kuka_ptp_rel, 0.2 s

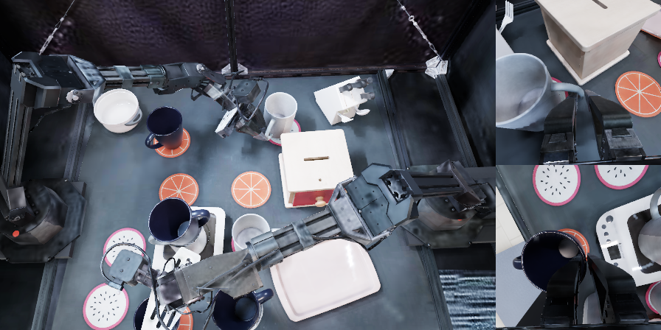R joints 20 49 -50 -11 70 47, -194 143 95, 4 37 -93, 92 -38 -11, 5. L joints 36 37 -2 -71 53 109, 188 -72 64, -42 -72 -55, -87 49 3, 7. Camera -285 -27 839, 45 0 -89, -3 -100 -2

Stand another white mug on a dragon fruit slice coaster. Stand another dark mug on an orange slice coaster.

R: PTP_REL {A1 0.01, A2 -0.09, A3 0.18, A4 -0.04, A5 -0.11, A6 0.04}
R: GRIP(0.0)
L: PTP_REL {A1 0.02, A2 -0.11, A3 0.10, A4 0.20, A5 -0.21, A6 -0.06}
L: GRIP(0.0)
